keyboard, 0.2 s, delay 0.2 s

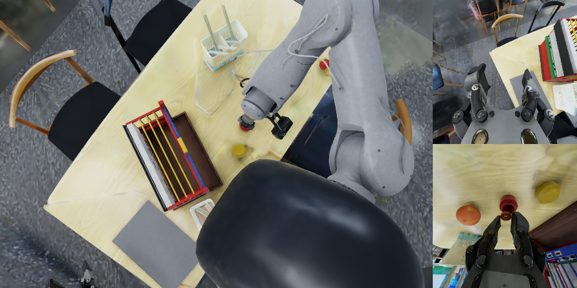R 110 1108 268, -3 100 0, -57 -1 -82, 22. L -360 879 -178, -43 50 75, 87 0 50, 72. Camera 1179, 0 99 16, 100 0 0

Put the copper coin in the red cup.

R> a1 x10
